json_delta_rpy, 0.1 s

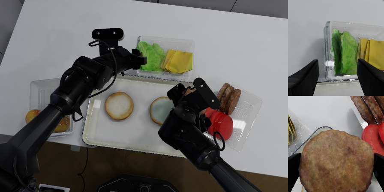R 346 -95 105, 51 -27 -82, -68 -70 -20, 93. L 458 107 144, 63 -25 -74, -2 -95 30, 51. Camera 142 17 755, 30 5 -95, 15 -99 0

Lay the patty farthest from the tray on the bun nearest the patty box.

{"right": {"position": {"x": -1.8, "y": 12.8, "z": -7.5}, "rotation": {"roll": -1.9, "pitch": 0.0, "yaw": 2.3}, "grip": 0.89}, "left": {"grip": 0.52}}
